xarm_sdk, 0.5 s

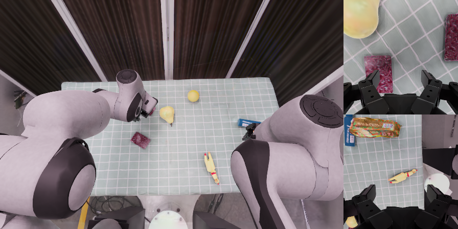R 330 -241 299, -2 0 -100, -100 -1 2, 85. L 551 169 48, 2 -2 -100, -88 47 -2, 70. Camera 193 -7 902, 39 3 -92, 7 -100 0
right.set_servo_cartesian([329.8, -241.5, 298.7, 178.9, 0.3, -89.3])
right.set_gripper_position(849)
left.set_servo_cartesian([551.4, 169.2, 47.8, -178.7, -0.4, -118.2])
left.set_gripper_position(696)

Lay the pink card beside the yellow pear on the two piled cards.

left.set_servo_cartesian([598.8, 162.9, 29.3, -179.9, -0.2, -119.7])
left.set_gripper_position(700)
